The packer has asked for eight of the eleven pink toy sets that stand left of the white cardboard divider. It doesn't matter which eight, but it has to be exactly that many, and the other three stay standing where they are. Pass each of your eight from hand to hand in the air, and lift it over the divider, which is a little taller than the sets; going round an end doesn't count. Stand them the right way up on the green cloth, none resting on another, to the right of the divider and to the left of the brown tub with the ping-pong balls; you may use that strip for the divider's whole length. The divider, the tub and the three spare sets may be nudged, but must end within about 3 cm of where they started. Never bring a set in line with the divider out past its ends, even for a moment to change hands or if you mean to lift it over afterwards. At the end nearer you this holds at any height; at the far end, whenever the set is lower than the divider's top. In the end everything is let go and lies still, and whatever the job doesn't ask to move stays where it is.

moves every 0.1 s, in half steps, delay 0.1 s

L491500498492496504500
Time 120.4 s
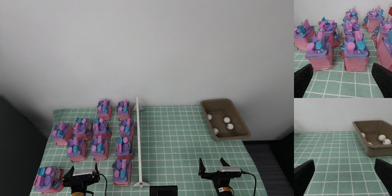C549 R577690317501529596600499500100 L423694311484538591599509514100

L484500497485492506500
L464498494467486512500
L451492494455482517500
L431490493441478516500
L418492493429478517500
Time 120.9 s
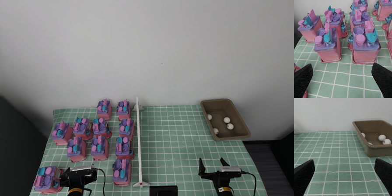C549 R577690317501529596600499500100 L417695309473554580596518520100

L408496492423480509500
L405498493421484502500
L401500494425488491500
L400502496427490482500
L390506496433496474500
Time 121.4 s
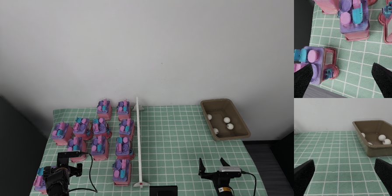C549 R577690317501529596600499500100 L397694307463585536593533519100

L387508496439500471500
L396508495451502468500
L409510495462504467500
L434506498476504475500
L456504500485504480500
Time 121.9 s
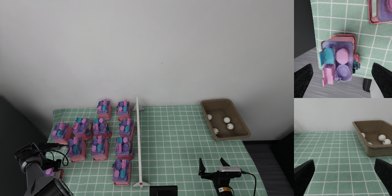C549 R577690317501529596600499500100 L373697307482598499598518508100

L482502500493502487500
L496500502496502492500
hold
L502500504
L502498504
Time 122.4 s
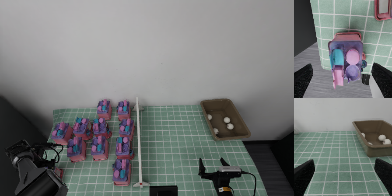C549 R577690317501529596600499500100 L371697306486599496599514506100

L502498504
hold
hold
hold
hold
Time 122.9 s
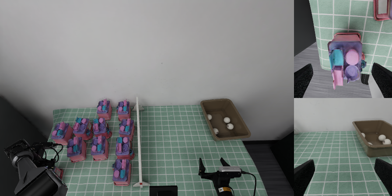C549 R577690317501529596600499500100 L371697307487599496599513506100

L498512499495498493500
L500526497490496487500
L501550493485494480500
L500568490482492478500
L500572490487494484500
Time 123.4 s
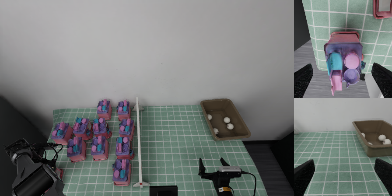C549 R577690317501529596600499500100 L371704306497599488600504507100

L499570492492494494500
L498554496
L495544496
L497526497
L497514497
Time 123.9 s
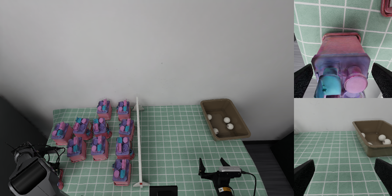C549 R577690317501529596600499500100 L371714306502599485600500509100

L498508496
L498506496
L499506494
L499506494
L500504497
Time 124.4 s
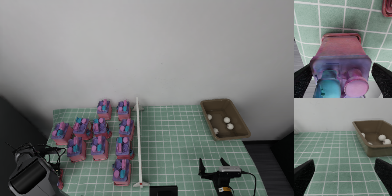C549 R577690317501529596600499500100 L372715305502599485600500510100

hold
hold
hold
hold
R489494501496492499500 L500500500500502500460
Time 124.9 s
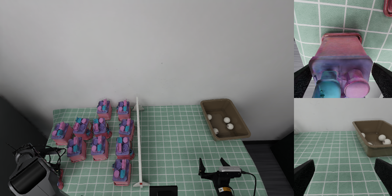C549 R577690317501529596600499500100 L371715305501599485599500510100

R477486502493486497500 L500500500502500501460
R451470509485468493500 L500500500500500500475
R432458514479456488500 L500500500501500498486
R405446525475440480500 L500484500501500498486
R388438533474434471500 L500468500500502500486
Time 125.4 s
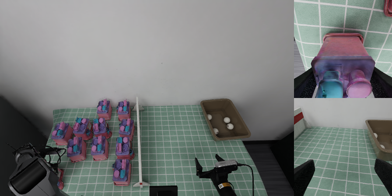C549 R566685319481540590597496523100 L371715305501599485599501510076

R375436540481432466500 L503434505506496508490
R368438542488434461500 L508402512511492514490
R365440545496442461500 L528376528525476526490
R366442548504448460500 L551364542536464532490
R363442551512452460500 L580368557547458528490
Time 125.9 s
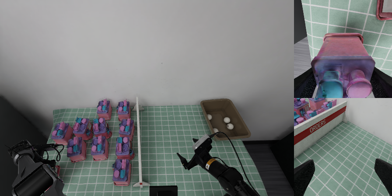C549 R539671328455555570573478565100 L373698308489599495597512520076

R363444551519456461500 L600382561552458519490
R362444550525460463500 L618404568552464503490
R362446550528466466500 L627420572549470491490
R377448544528474472500 L637438575543476478490
R390454540529480474500 L644448576538480472490
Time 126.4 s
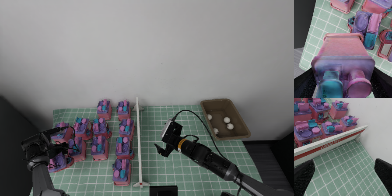C549 R510660338450557564544453576100 L396680322481596522588506546076

R422466529522486482500 L648454574531482466490
R445476523517492485500 L650454573527482460490
R471488513509496492500 L651456571524482458490
R487494507505498497500 L652460570520482457490
R496498505 L654464574515482456490
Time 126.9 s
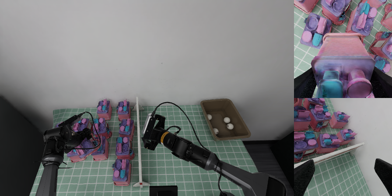C549 R499656342450555567534442574100 L426674336501594535580478556076

R497498503 L653468575514480455490
R497498503 L656468575511478452490
R497498503 L657468573511476452490
L658468572509474451490
L658468569508472449490
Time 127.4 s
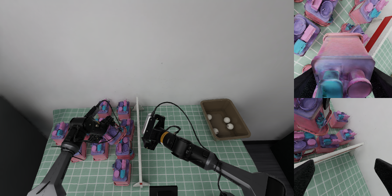C549 R499656342450555567534441574100 L453672348519590540564458565076

L643468562505472453490
L628470555505474455490
L597472543507482467490
L572472532506486474490
L545472521505494484490
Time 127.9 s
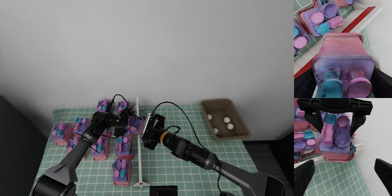C549 R498656343450555567534441573100 L478672359534583545538445574076

L527474514506496489490
L518474510508500494490
L514474509508500494490
L514476509508500494490
L511476509508500494490
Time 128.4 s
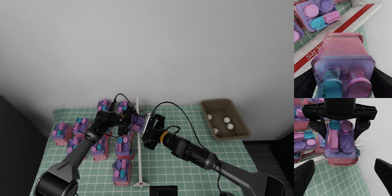C549 R498656343450555567534441573100 L480671359535582545535444575076

L511478506507500495490
L507484503
L504490501
L500496500
hold
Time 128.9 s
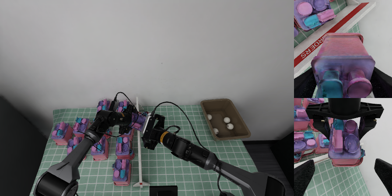C549 R498656343450555567534441573100 L481669360537580547534441573076

hold
R494506508
R489514517
R477526535502500501500
R469536547502498504500
R469536554
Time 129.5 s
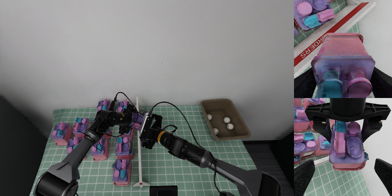C549 R494660346449554567533441574100 L481669361537580547534441573076

R471534551502498504500
R478522539
R485516531
R495506519
R501500511
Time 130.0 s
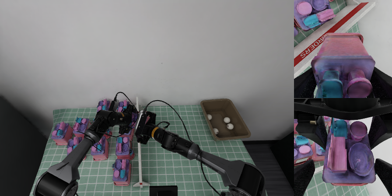C549 R489666353447553566533441574100 L481669360537580547534441573076

R505498507
R505498507
R505498507
R506498505
R505498504
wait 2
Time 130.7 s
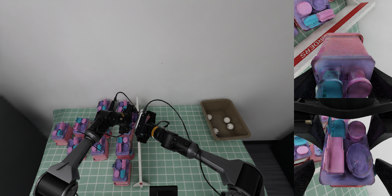C549 R489665354447553566533441573100 L481669360537580547534441573076

R502500501500500503460
R500500500500500503460
R500500500500500500475
R501502498500500500484
R501502498500500500484
